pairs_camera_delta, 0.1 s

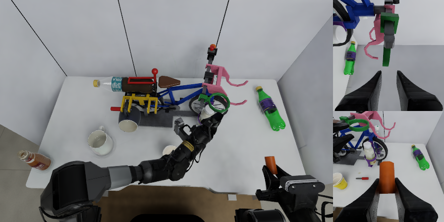R 298 169 539, -6 -54 84, 100 -7 3, 24. L 164 25 614, 70 -63 34, -2 -49 -87, 25. Camera 850, -1 -49 -87

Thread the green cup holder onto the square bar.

R: position x=-14 y=-17 z=+5 rotation rx=+1.0 ry=-6.2 rz=+1.8 grip=-14 | L: position x=-10 y=-2 z=-18 rotation rx=+1.5 ry=-1.6 rz=+4.4 grip=+1
